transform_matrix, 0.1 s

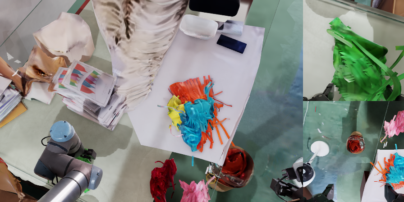R 373 -344 425, 50 -2 -87, 1 100 -1, 88. L 349 400 38, 1 0 -100, -18 98 0, 87. Camera 87 -8 1255, 45 14 -88, 30 -95 0
right matrix: -0.868 0.012 0.496 0.373 0.004 1.000 -0.017 -0.344 -0.496 -0.013 -0.868 0.425; gripper: 0.088
left matrix: -0.984 -0.177 0.005 0.349 -0.177 0.984 0.002 0.400 -0.005 0.001 -1.000 0.038; gripper: 0.087

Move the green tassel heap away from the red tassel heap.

left matrix: -0.983 -0.186 0.005 0.349 -0.186 0.983 0.002 0.400 -0.005 0.001 -1.000 0.028; gripper: 0.074
